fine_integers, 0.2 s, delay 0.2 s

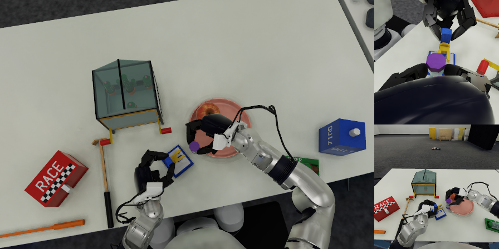R 319 -40 99, -40 67 -63, 83 55 5, 24, tips -19 68 130, -20 98 124, -47 35 52. L 291 39 87, 46 -84 -31, 88 48 1, 19, tips 20 72 130, 16 93 128, 49 36 55. Camera 181 6 755, 30 -5 -95, -18 -98 0
31898,-3964,9936,-10768,-20565,-5761,2434,-1928,6829,12988,-1961,9850,12385,-4736,3478,5222,29141,3937,8723,9988,16723,-7213,1871,2004,7223,13005,1596,9335,12836,4909,3620,5536

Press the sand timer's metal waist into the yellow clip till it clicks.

32305,-2763,9381,-11197,-19422,-6229,0,-1926,6840,12984,-1961,9850,12385,-4735,3478,5220,29163,3949,8750,9988,16715,-7191,0,2004,7236,13000,1596,9334,12836,4908,3622,5524
